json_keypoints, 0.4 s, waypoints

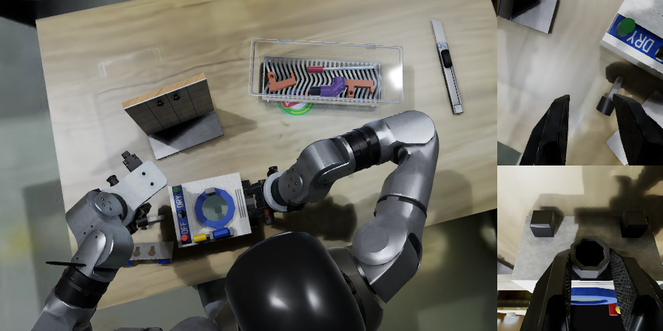R 172 -23 48, 14 48 -86, -96 27 -1, 26. L 261 143 97, 15 -26 -96, -97 -23 -9, 32. Camera 100 19 931, 15 -8 -99, -46 -89 0
{"right": {"points": [155.3, -80.6, 152.2, 194.4, -28.9, 48.6, 150.2, -16.6, 48.3]}, "left": {"points": [243.3, 173.8, 211.9, 235.8, 137.1, 95.0, 286.1, 148.8, 99.6]}}

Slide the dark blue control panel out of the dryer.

{"right": {"points": [152.0, -80.0, 151.4, 176.3, -24.0, 47.6, 157.0, -18.9, 47.8]}, "left": {"points": [228.3, 182.4, 215.7, 237.1, 119.6, 110.5, 286.2, 136.3, 117.7]}}
